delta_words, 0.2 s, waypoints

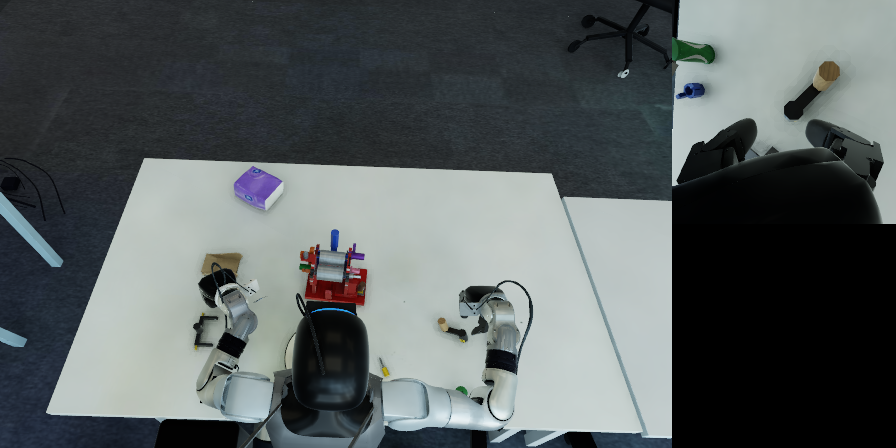R 360 973 370, -10 93 -36, -21 33 92, 43, tips -16 57 131, -17 109 128, -50 43 60. L -253 1020 453, -1 100 0, -41 -1 91, 42, tips 9 56 126, 11 106 132, 45 40 55. Camera 1053, 2 83 56, 100 -3 0

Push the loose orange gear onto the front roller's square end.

R right 0 open 6t500501500i500500500m500500500 L right 2 down 4 tipright 1 open 7t500500500i500499500
